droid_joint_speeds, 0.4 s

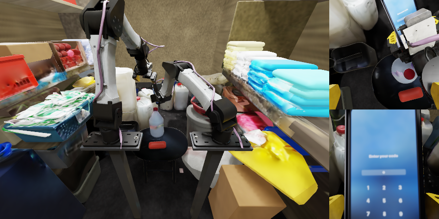R joints 30 160 93 42 24 -2, 571 54 678, 92 7 -40, 16 -97 19, 81. L joints -9 108 76 -27 -3 3, 457 133 854, 51 -3 -86, -18 -98 -8, 94. Camera -320 2 1114, 85 1 -53, 1 -100 0

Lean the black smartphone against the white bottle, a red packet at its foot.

[0.31, 0.06, -0.06, 0.39, 0.41, 0.07, 0.58, 0.00, 0.00, -0.02, 0.03, 0.01, -0.01, 0.00]
